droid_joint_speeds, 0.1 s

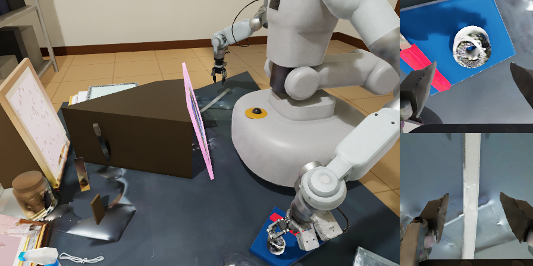R joints -88 44 59 55 144 -7 62, 68 -726 107, -5 -5 -100, -75 66 0, 56. L joints 85 -47 -42 -76 -151 19 -66, 192 476 97, 3 -30 -95, 99 12 -1, 81. Camera 548 946 818, -17 -82 -54, -98 20 0

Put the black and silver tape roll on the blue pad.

[0.00, 0.00, 0.00, 0.00, 0.00, 0.00, 0.00, 0.39, 0.09, -0.06, -0.33, -0.19, 0.00, 0.02, -0.25, 0.11]
